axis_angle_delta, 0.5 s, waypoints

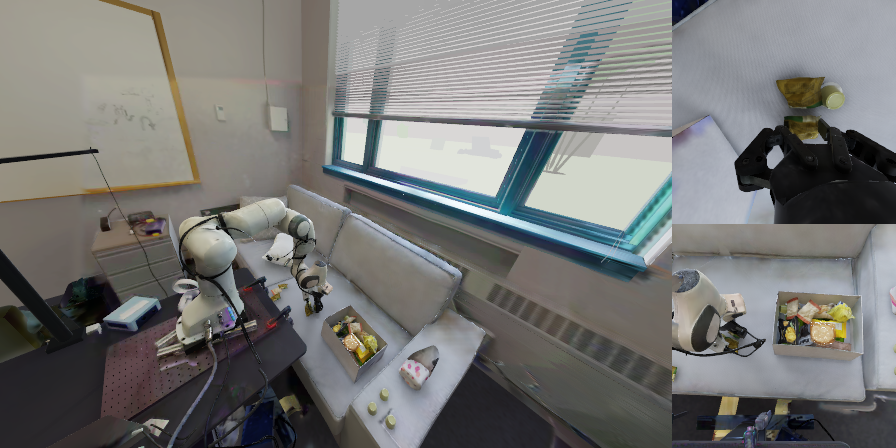R 481 19 20, -7 -1 -100, 46 89 -4, 51. Camera -73 -677 1075, 62 64 -45, 74 -67 6

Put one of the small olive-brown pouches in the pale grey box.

position: -0.6 -4.4 13.5; rotation: 0.13 -0.12 0.98 4.7; gripper: 2.2
